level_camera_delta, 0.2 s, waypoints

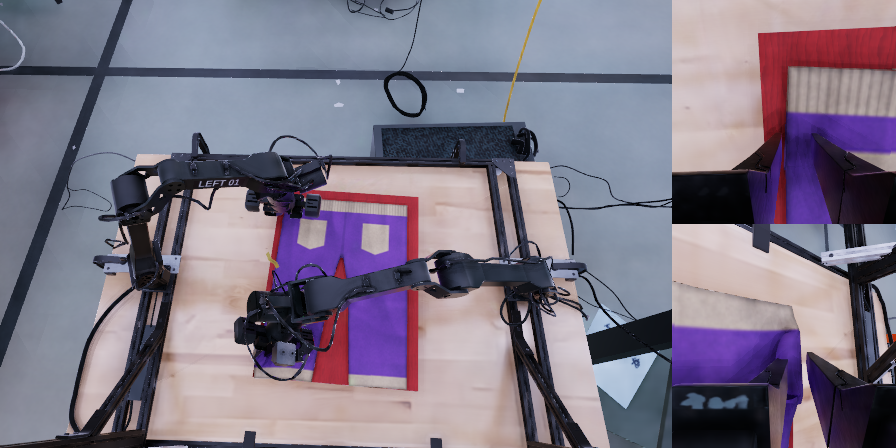R -178 926 99, -55 71 -44, -81 -59 6, 12. L -136 929 442, -1 99 16, 99 3 -10, 19. Camera 1020, -1 92 40, 100 1 0

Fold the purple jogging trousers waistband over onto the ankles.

R500505500500500500494 L500501500500500500488
